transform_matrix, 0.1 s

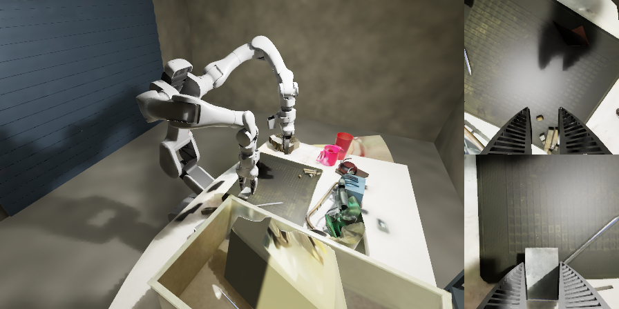R 257 -42 88, 0 8 -100, 100 4 0, 48. L 326 246 194, 8 5 -100, -54 84 0, 41. Base. Camera 657 -819 900, -44 70 -56, 84 53 0
right matrix: -0.043 0.999 -0.001 0.257 0.996 0.043 0.077 -0.042 0.077 0.002 -0.997 0.088; gripper: 0.048
left matrix: -0.835 -0.544 0.085 0.326 -0.542 0.839 0.052 0.246 -0.099 -0.002 -0.995 0.194; gripper: 0.041
base: 0.000 0.000 0.000

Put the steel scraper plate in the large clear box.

right matrix: -0.042 0.999 -0.003 0.259 0.996 0.042 0.077 -0.060 0.077 0.001 -0.997 0.132; gripper: 0.042
left matrix: -0.835 -0.544 0.083 0.326 -0.541 0.839 0.053 0.246 -0.099 -0.001 -0.995 0.194; gripper: 0.042
